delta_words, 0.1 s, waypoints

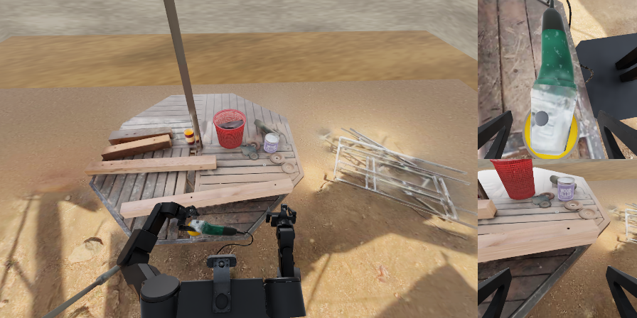R 205 984 486, -1 38 92, 100 1 1, 99. L -247 1130 476, 65 76 -9, -14 -1 -99, 89. Camera 1243, 0 77 64, 100 0 0

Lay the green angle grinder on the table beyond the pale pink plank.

R left 2 up 5 tipaway 1 ccw 1 close 1 L right 0 tipaway 0
